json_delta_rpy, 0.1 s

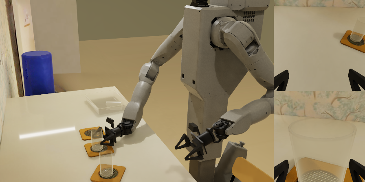R 640 -80 62, 94 33 -2, 33 -94 0, 89. L 366 385 187, 93 -1 -38, -1 -100 0, 89. Base. Head -12 57. Camera 964 1439 912, -32 -88 -34, -94 34 0

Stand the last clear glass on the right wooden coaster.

{"right": {"position": {"x": -1.7, "y": 0.5, "z": 4.7}, "rotation": {"roll": 0.1, "pitch": -0.2, "yaw": 0.2}, "grip": 1.00}}
